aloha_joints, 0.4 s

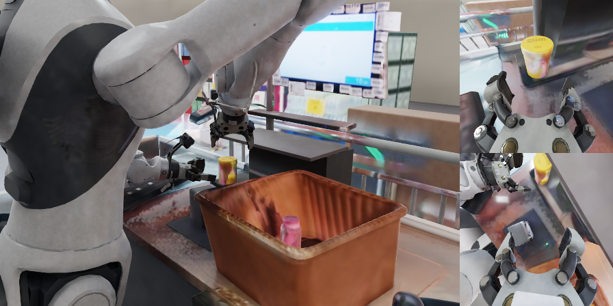R joints -134 62 136 -119 31 16 19, 398 -2 217, 36 48 -80, 81 -58 1, 94. L joints 91 -91 -97 -94 92 -31 -3, 492 196 67, 90 -39 -19, -39 -92 0, 103. Camera -317 -750 483, 66 70 -27, 72 -69 -1
[1.591, -1.582, -1.699, -1.645, 1.606, -0.542, -0.061, 0.85, -2.335, 1.084, 2.381, -2.084, 0.537, 0.281, 0.331, 0.78]

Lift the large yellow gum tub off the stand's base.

[1.591, -1.582, -1.699, -1.645, 1.606, -0.542, -0.061, 0.85, -2.383, 1.202, 2.453, -1.997, 0.580, 0.284, 0.349, 0.79]
